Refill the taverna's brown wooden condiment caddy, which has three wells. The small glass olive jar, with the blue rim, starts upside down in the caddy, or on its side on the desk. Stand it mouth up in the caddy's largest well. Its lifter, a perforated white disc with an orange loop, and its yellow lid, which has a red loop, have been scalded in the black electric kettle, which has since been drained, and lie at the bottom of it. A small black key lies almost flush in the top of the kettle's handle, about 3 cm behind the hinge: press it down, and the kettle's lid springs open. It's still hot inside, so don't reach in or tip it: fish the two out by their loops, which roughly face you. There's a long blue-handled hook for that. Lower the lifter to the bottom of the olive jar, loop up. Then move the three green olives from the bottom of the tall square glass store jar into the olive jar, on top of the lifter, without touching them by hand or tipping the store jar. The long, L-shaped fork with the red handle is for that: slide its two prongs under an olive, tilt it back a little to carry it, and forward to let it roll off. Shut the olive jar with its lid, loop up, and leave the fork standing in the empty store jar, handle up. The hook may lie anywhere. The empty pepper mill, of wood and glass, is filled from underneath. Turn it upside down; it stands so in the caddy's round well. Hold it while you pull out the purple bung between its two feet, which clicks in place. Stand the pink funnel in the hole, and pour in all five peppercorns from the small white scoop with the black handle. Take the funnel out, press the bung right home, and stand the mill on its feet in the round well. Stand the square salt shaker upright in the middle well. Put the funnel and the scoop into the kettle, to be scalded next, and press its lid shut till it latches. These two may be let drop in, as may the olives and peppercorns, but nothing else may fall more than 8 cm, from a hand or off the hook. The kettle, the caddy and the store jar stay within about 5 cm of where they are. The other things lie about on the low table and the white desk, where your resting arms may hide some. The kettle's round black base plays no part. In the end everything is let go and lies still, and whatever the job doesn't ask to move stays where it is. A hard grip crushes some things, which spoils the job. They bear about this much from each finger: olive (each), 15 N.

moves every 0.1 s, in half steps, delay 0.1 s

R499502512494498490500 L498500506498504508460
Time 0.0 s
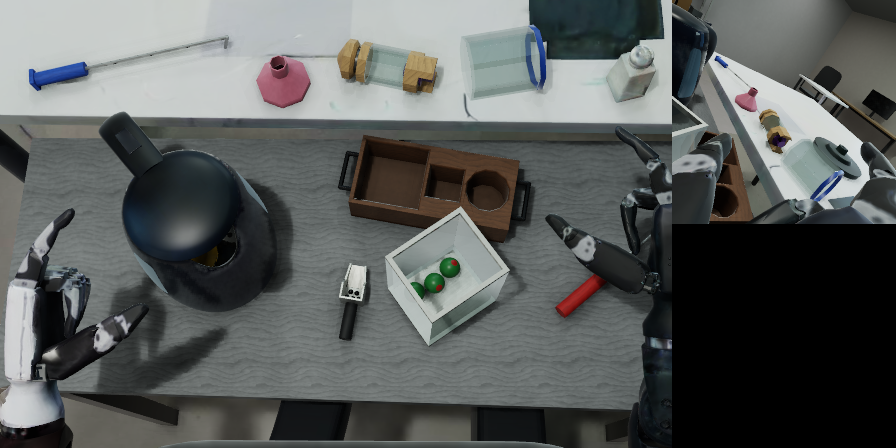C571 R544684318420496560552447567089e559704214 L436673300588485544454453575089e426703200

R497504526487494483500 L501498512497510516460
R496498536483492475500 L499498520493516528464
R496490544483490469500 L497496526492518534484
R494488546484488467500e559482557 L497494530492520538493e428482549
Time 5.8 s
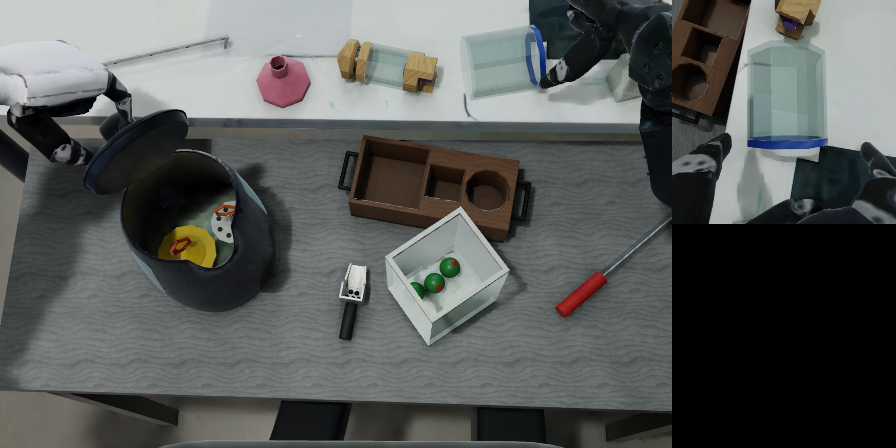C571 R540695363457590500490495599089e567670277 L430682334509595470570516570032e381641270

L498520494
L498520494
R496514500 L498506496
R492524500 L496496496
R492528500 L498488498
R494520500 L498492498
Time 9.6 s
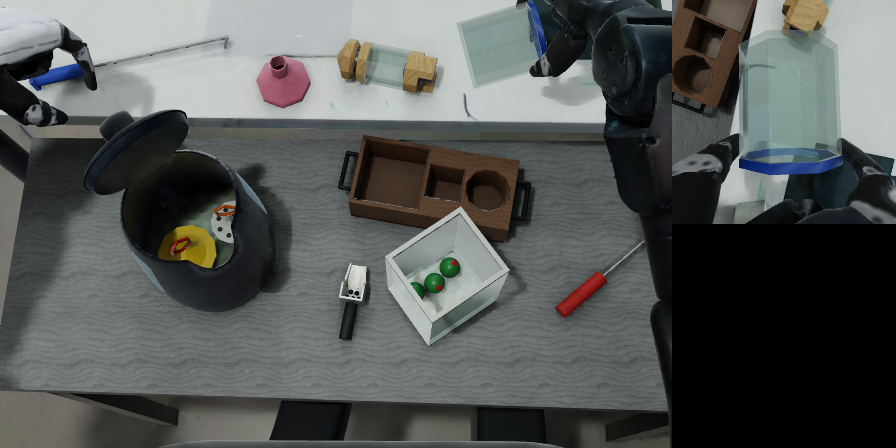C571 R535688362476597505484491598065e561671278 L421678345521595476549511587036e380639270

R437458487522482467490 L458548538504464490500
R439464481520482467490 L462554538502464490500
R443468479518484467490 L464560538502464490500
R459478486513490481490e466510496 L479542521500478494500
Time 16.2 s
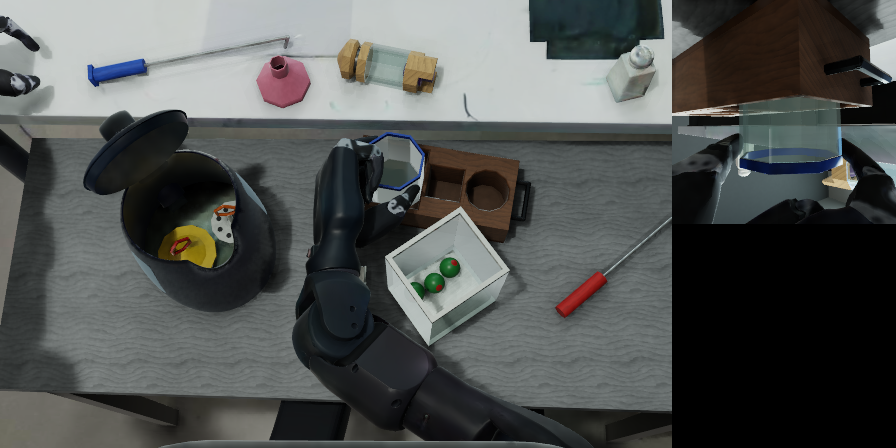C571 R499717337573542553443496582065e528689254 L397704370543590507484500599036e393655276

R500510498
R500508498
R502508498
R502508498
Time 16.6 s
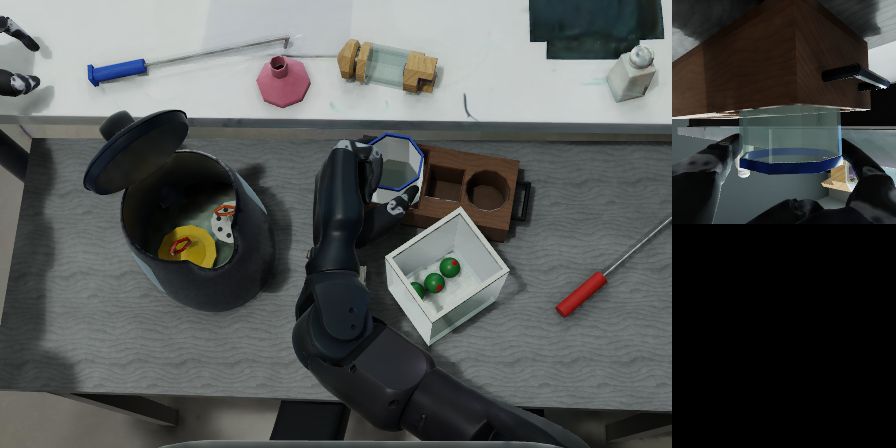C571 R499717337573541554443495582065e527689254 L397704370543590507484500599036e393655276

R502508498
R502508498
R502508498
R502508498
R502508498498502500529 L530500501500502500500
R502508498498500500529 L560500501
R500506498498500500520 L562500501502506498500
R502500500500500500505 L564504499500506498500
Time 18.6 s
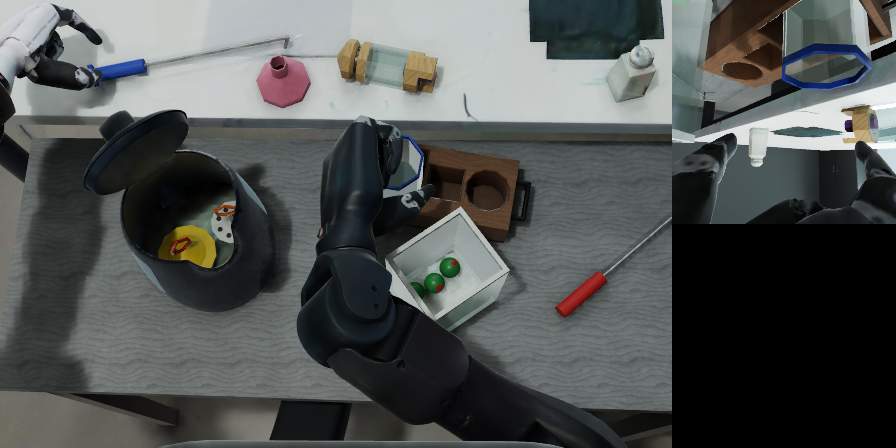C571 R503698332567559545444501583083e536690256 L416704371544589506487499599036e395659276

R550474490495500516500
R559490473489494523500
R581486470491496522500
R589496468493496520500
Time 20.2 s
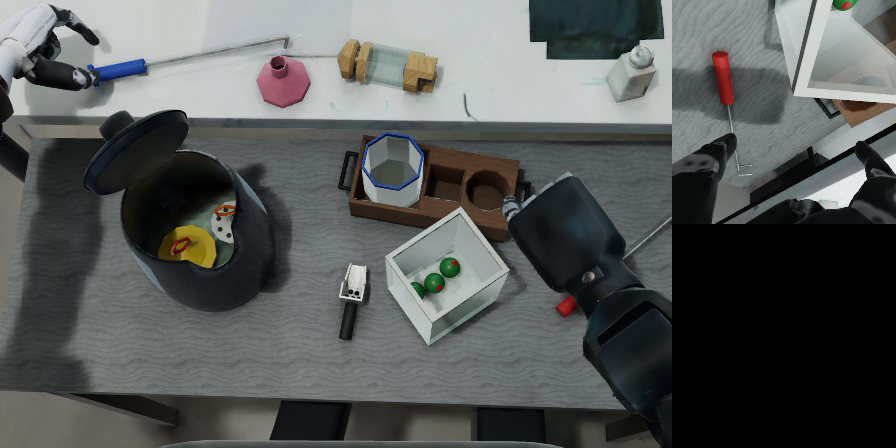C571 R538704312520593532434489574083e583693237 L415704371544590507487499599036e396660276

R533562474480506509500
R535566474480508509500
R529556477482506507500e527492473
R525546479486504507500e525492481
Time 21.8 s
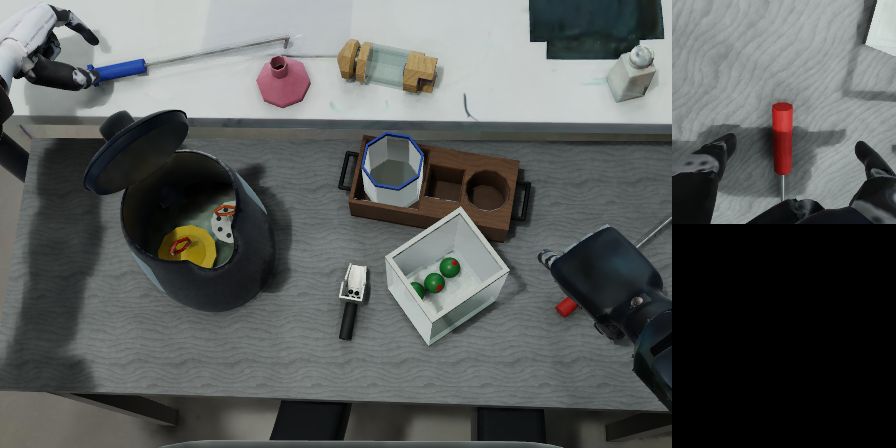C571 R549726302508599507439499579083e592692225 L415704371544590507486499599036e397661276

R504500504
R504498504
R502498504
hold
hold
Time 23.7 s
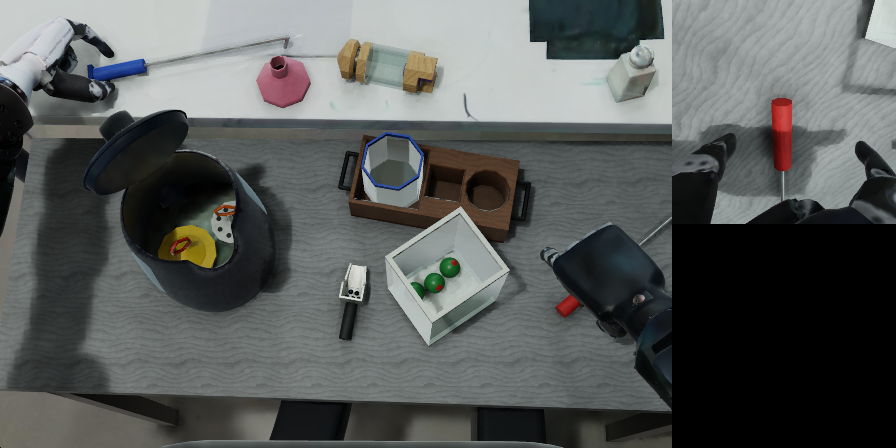C571 R549726303508599507440499580083e592692226 L417712371544589506487500599037e400664276

hold
hold
hold
hold
hold
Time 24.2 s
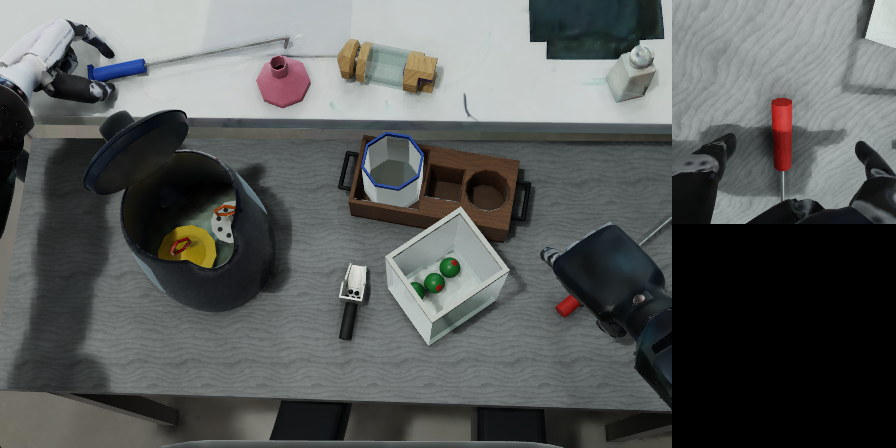C571 R549726303508599507440499580083e592692226 L417712371544589506486500599037e400665276

L500500502500500500461
L500500502500500500461
L500500500500500500488
L500500500500500500491
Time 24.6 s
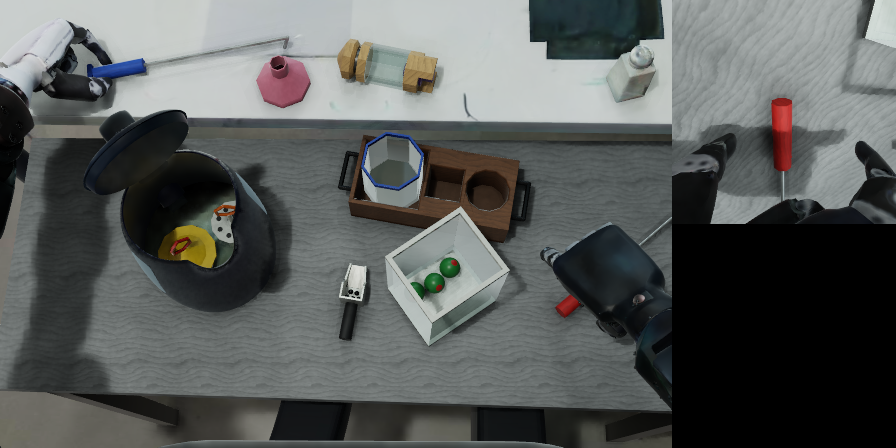C571 R549726303508599507440499580083e592692226 L417712371544590506486500599014e400664276

L500500500500500500491
L500498502500500500491
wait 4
L500466498
L500430498
L506394496508510508491
L506374496519516513491
L514376491523524517491
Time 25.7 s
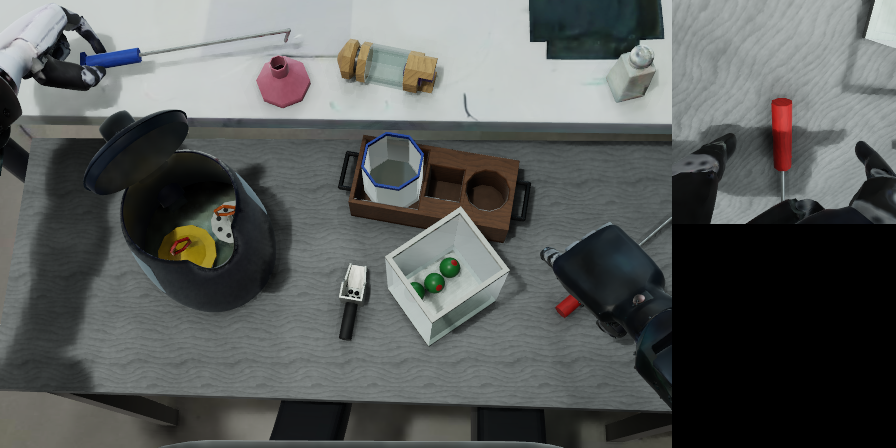C571 R549726303508599507440499580083e592692226 L418700369542591506491498600014e395661275

L515388485523526519491
L515392481523528519491e467472486
L517394479523530519491e471472487
L521396477525528517491
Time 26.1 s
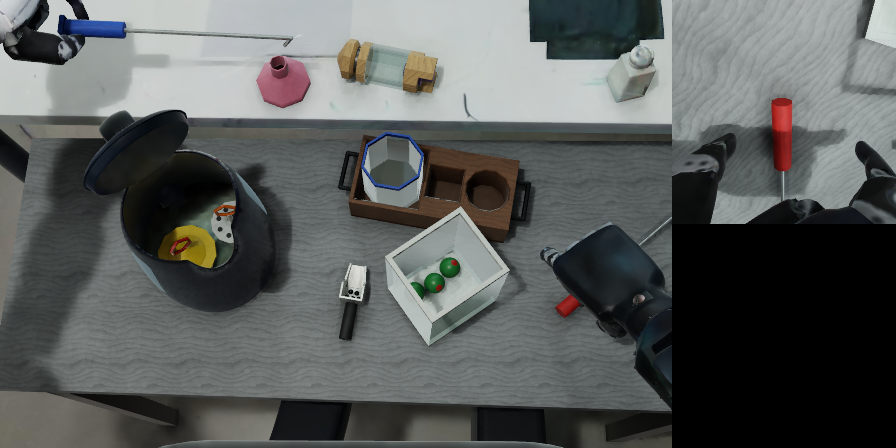C571 R549726303508599507440499580083e592692226 L420682367532594512506485599014e389655272

L519402473525526521491
L522406465525526523491
L524412459525526523491
L528420453525524523491
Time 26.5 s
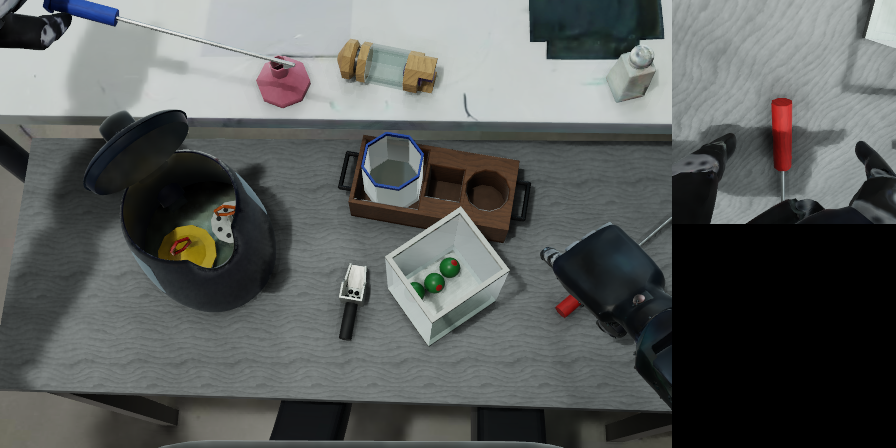C571 R549726303508599507440499580083e592692226 L425663361522595523529471591014e383648269

L528426451525524523491e479482479
L531430444525524525491e481486479
L533432442525524523491
L533442436525522523491
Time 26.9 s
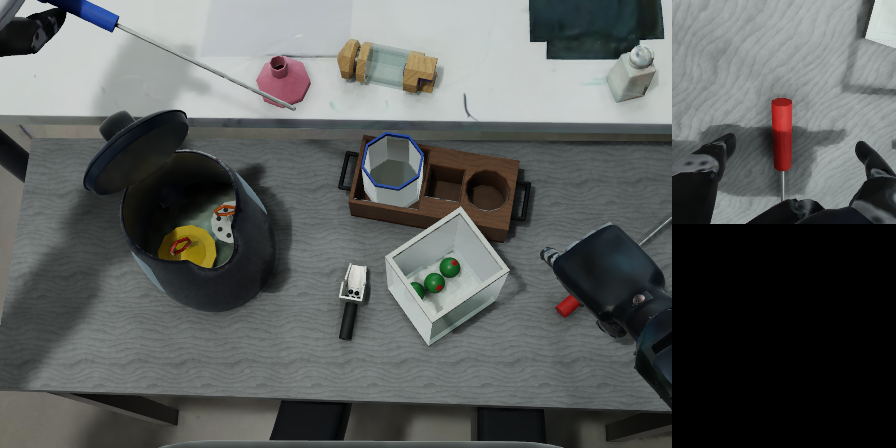C571 R549726303508599507440499580083e592692226 L431648352512592537549462579014e378644266

L531446434525522525491
L533450432525522525491
L533452434525520525491
L533454436527520525491
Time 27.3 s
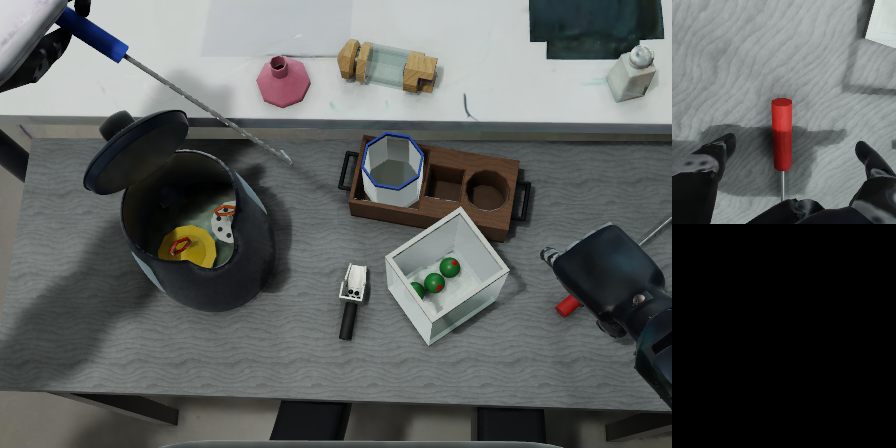C571 R549726303508599507440499580083e592692226 L438639341504586550565459564014e374639261

L531456438527520527491e489484486
L529458443527520527491e491484488
L528462447525520525491
L522468453525520525491
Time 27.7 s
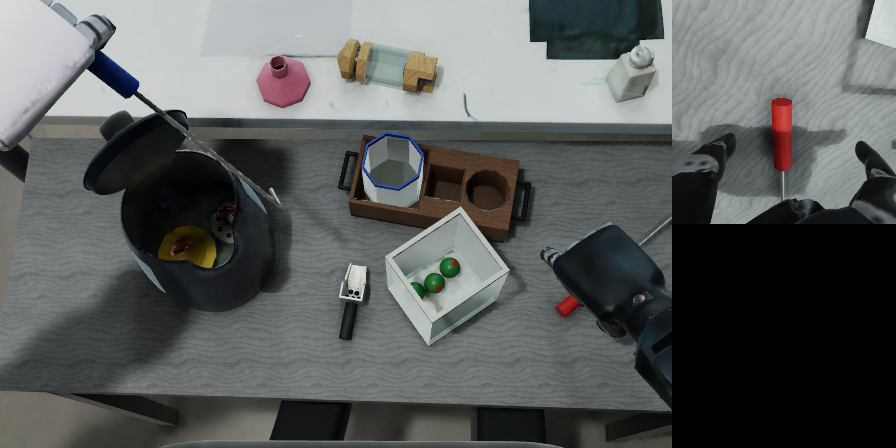C571 R549726303508599507440499580083e592692226 L444631330498577564580463547014e372636259

L520470457527520527491
L518474463527520527491
L516478467527520525491
L511486475527518525491
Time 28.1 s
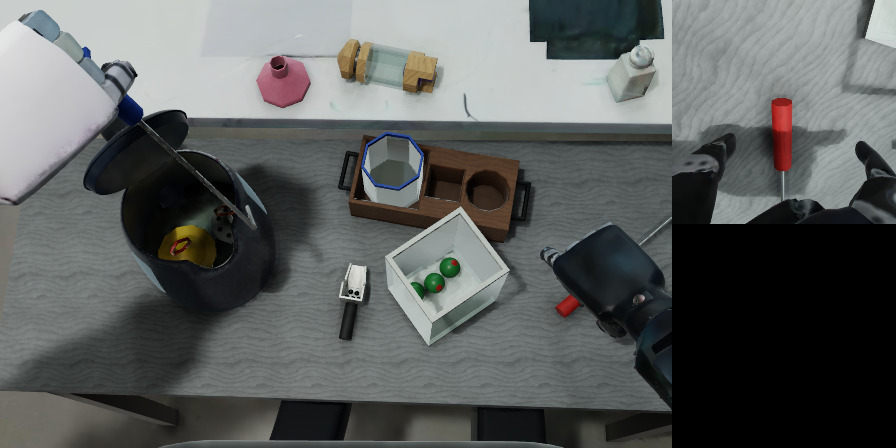C571 R549726303508599507440499580083e592692226 L448627322495564577591471530014e370632256

L507494480527516525491
L505500484525516527491
L505506484523518527491e487476477
L503506486525518525491e487470473
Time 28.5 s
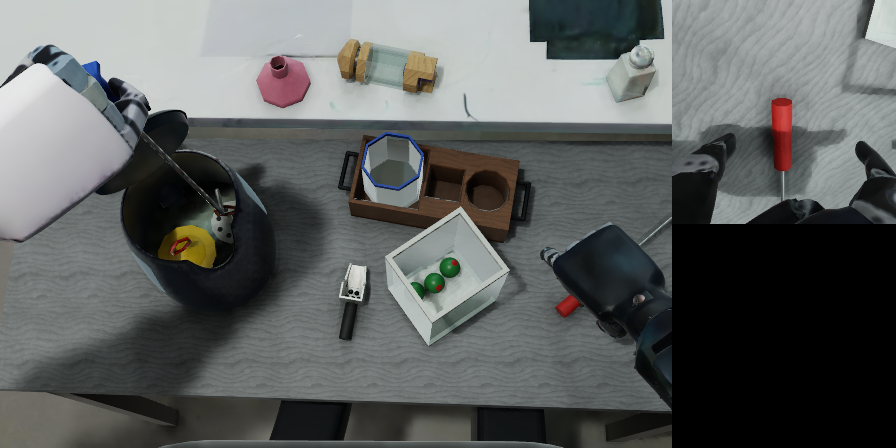C571 R549726303508599507440499580083e592692226 L450625319494549587597482516014e369631254

L499512486523516527491
L502538490515510519491
L502564494509506512491
L504580494500504504491e495520484
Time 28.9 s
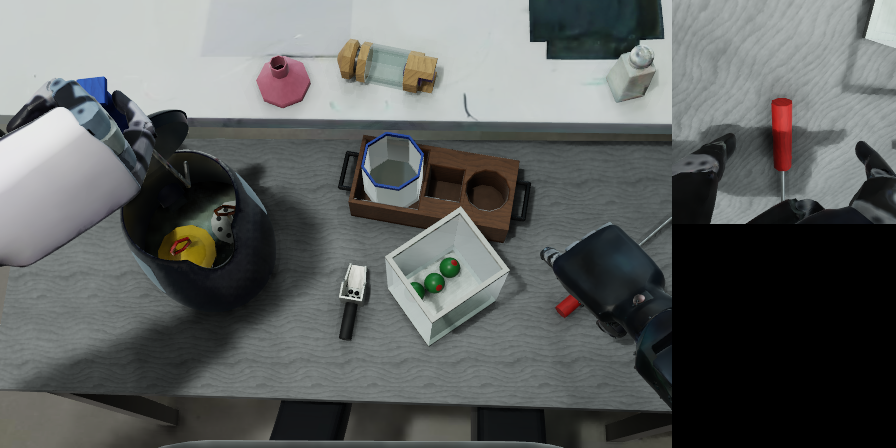C571 R549726303508599507440499580083e592692226 L450626318497531595600497505014e367628250

L506574494e497514488
L504562494
L502538496
L504528496
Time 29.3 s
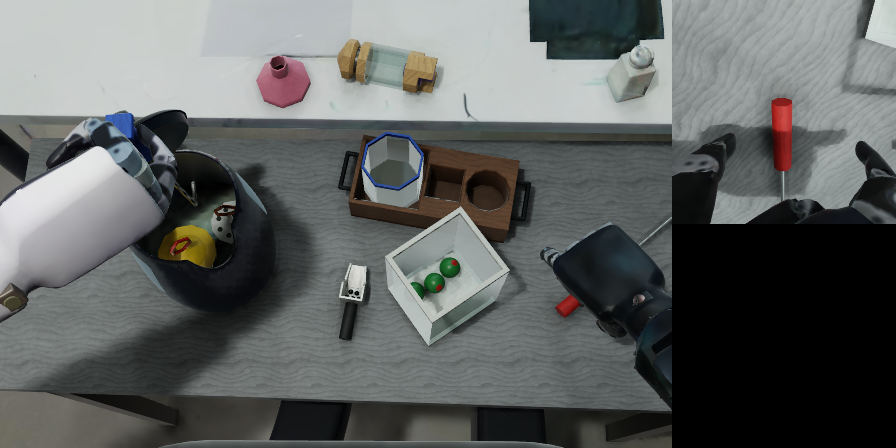C571 R549726303508599507440499580083e592692226 L450640318497531595600500503014e366632248

L504524496
L504526496e500502498
L504522498e500498500
L504518498
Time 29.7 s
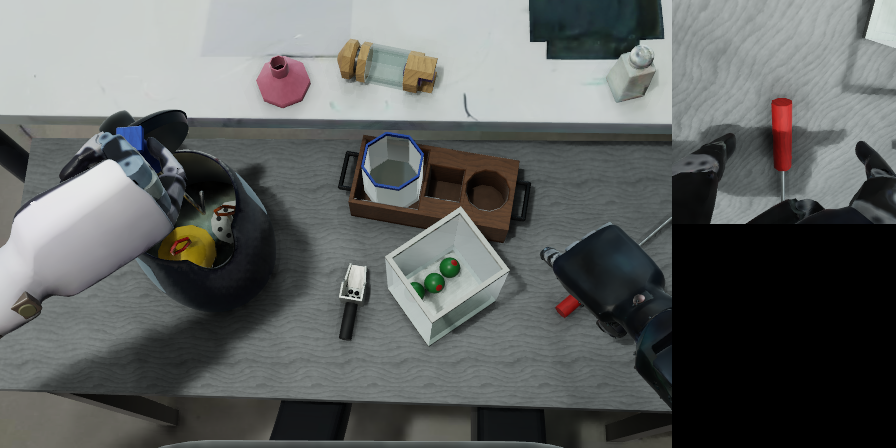C571 R549726303508599507440499580083e592692226 L451646317497532595600500503014e367634247

L502510498
L502510498
L502514498
L504510500
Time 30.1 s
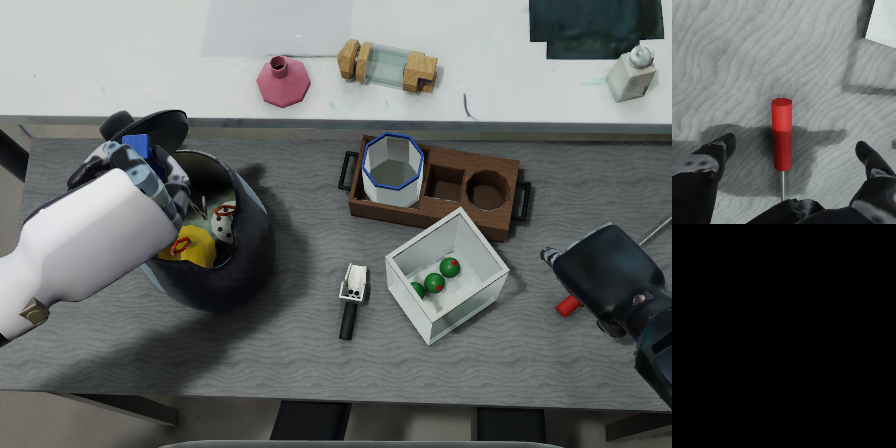C571 R549726303508599507440499580083e592692226 L451648317497531595600500503014e367635247

L504504500
hold
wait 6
L504518502
L510538504
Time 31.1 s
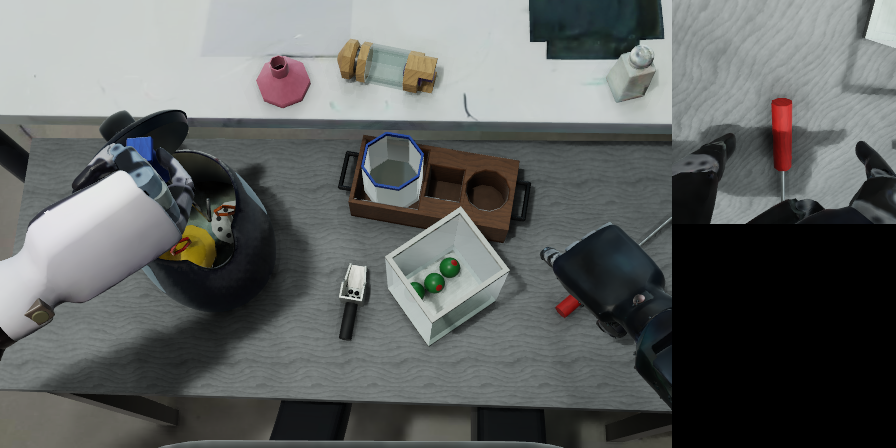C571 R549726303508599507440499580084e592692226 L451649317498531595600500503014e367636247

L510552502496500500491
L506550500
L502530500
L500526498
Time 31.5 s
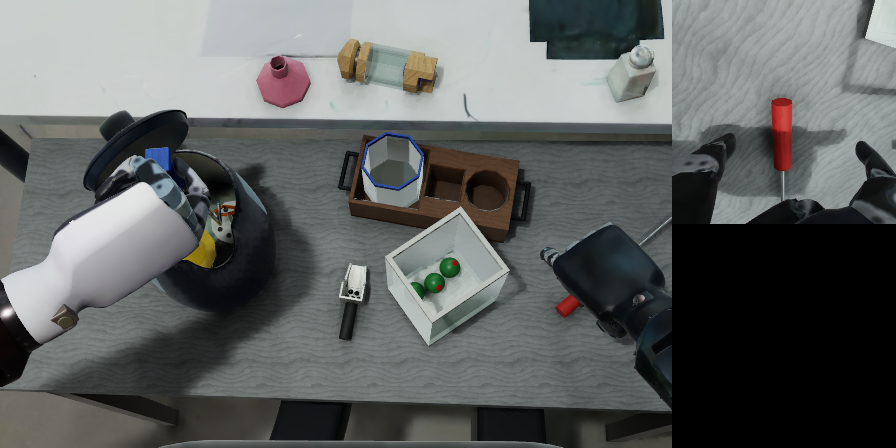C571 R549726303508599507440499580084e592692226 L453657318498531595600500502014e368642248

L500524500
L498526500
L500518500
L500514500
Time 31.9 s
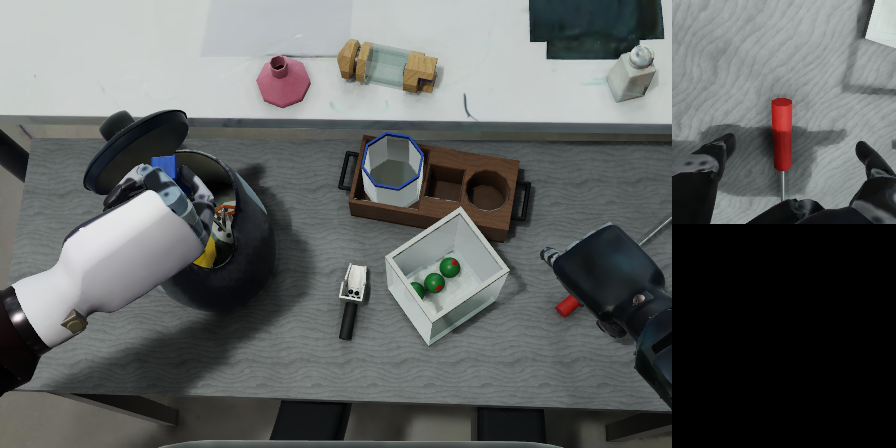C571 R549726303508599507440499580084e592692226 L453660318498531595600500502014e369644247

L500514500
L498518500
L498520500
L500518500
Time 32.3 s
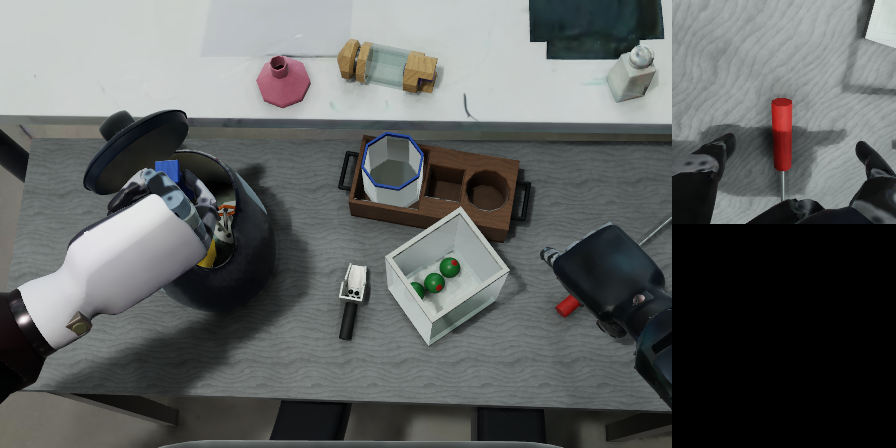C571 R549726303508599507440499580084e592692226 L453662318498531595600500502014e369646247

L500512498
L500504498
hold
hold
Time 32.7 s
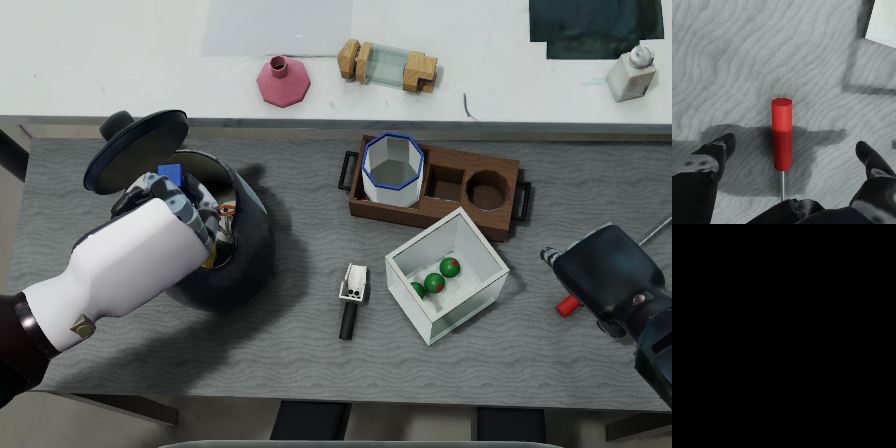C571 R549726303508599507440499580084e592692226 L453665318498531595600500503014e369647247

hold
L498498510
L499494520
L499492526
L499490528
L501486522
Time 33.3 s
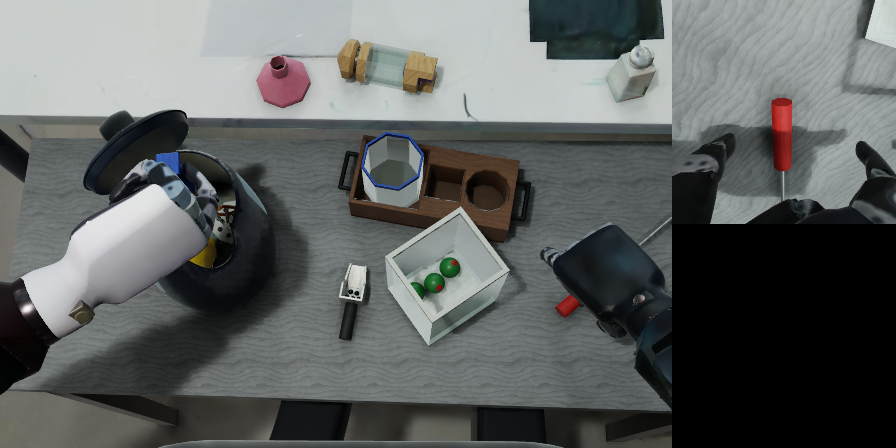C571 R549726303508599507440499580084e592692226 L452664321498532595600499503014e370647248

L501480516
L500472508
L498468506
L498466502
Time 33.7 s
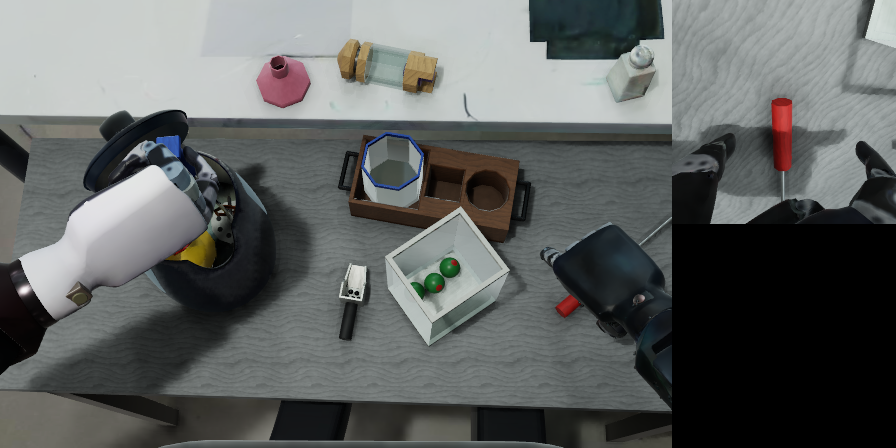C571 R549726303508599507440499580084e592692226 L453661323499533594600498502014e370645250

L496464500500500504491
L492458494500504504491
L487448489502506502491
L485444485502508502491
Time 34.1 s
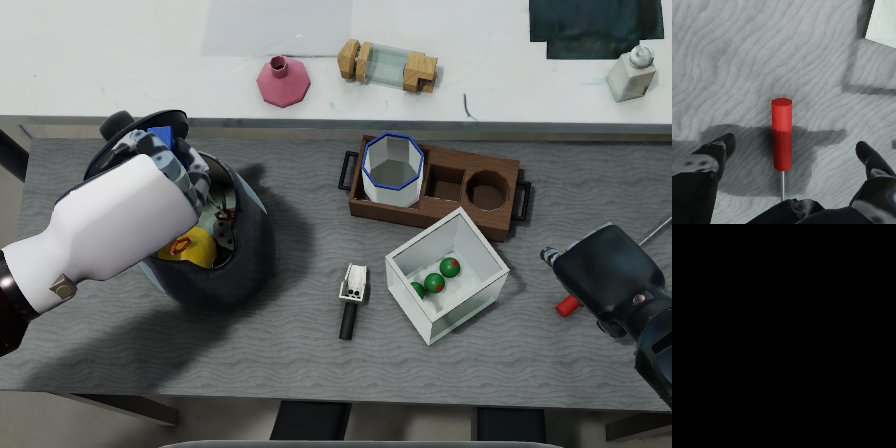C571 R549726303508599507440499580084e592692226 L452655322500534594600499501014e369640250

L485446485500508502491e483434483
L485446485500508504491e485432481
L483446485500506504491
L487442489500508504491
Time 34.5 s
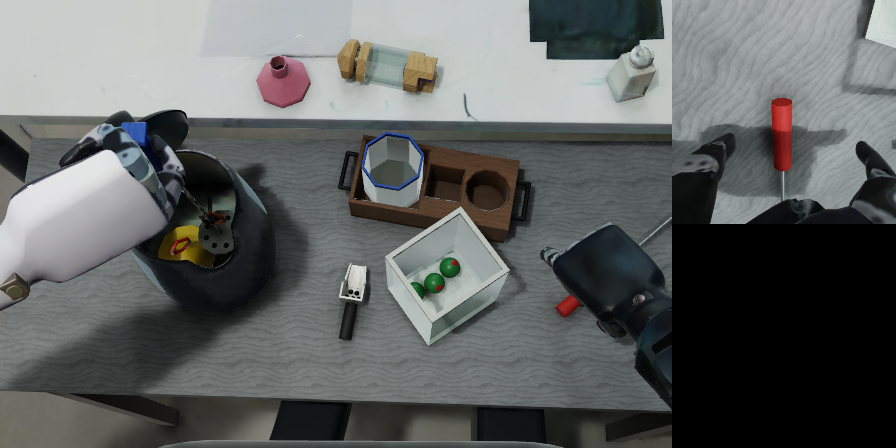C571 R549726303508599507440499580084e592692226 L451647319505535593600499495014e366631248

L490440492500512504491
L492428504500516502491
L493422514498516502491
L495418518500516502491e509448516
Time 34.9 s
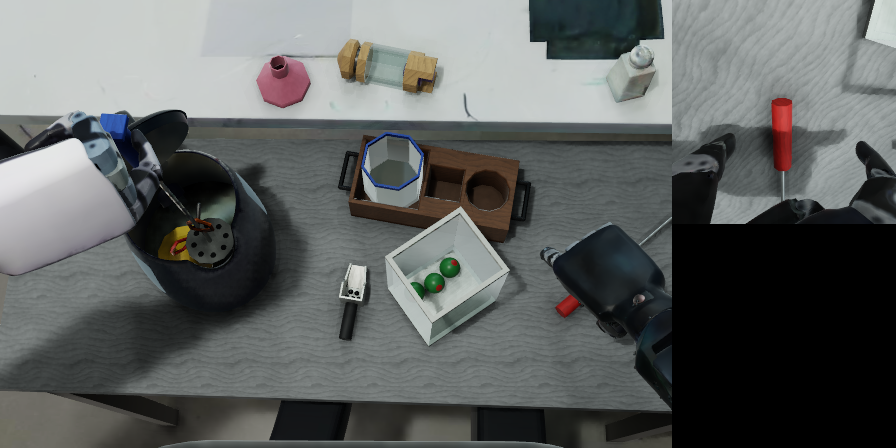C571 R549726303508599507440499580084e592692226 L450637316514539591599499485014e365622245

L497414518500516502491e511446520
L495444514502508504491
L496468510
L500492500
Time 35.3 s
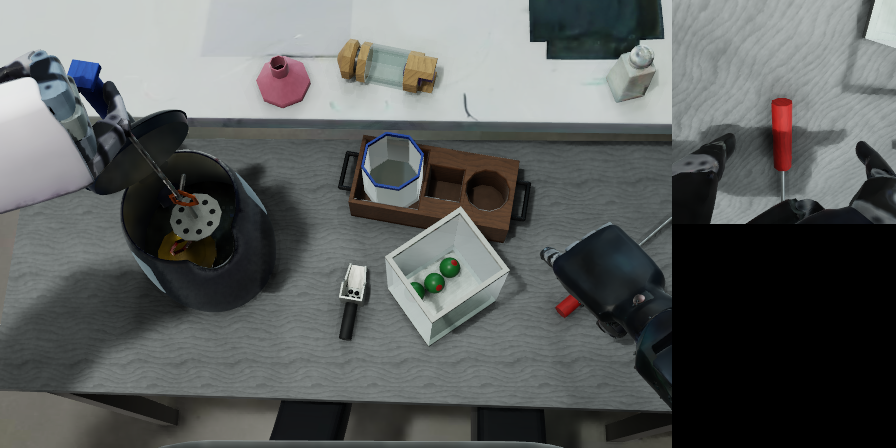C571 R549726303508599507440499580084e592692226 L449624319522540589597499476014e367615249

hold
hold
hold
hold
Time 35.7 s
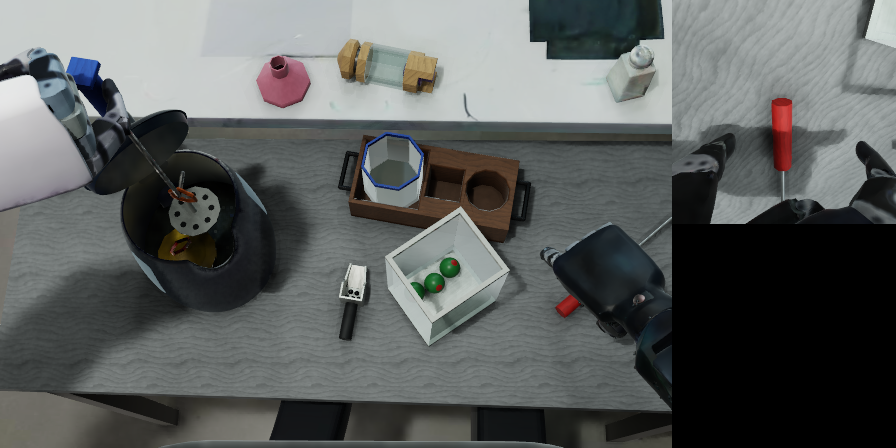C571 R549726303508599507440499580084e592692226 L449623319523539589597500476014e367614249

hold
hold
hold
hold
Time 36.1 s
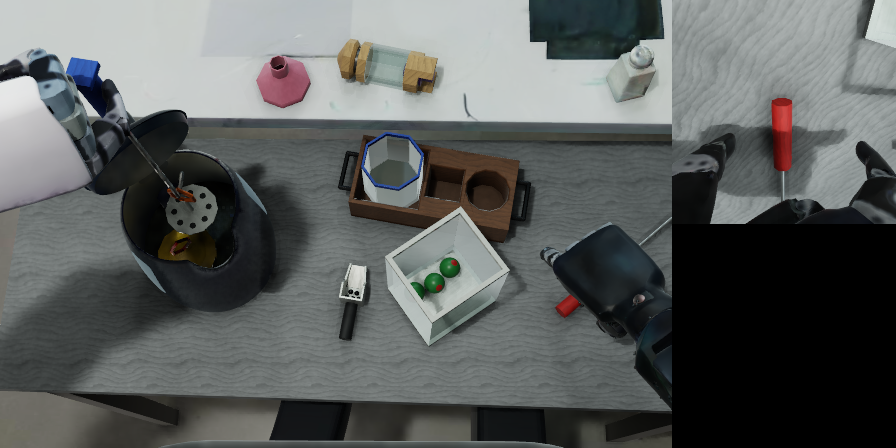C571 R549726303508599507440499580084e592692226 L449623319522539589597500476014e367614249

hold
L500474500
L500448500
L519434511
L537434520
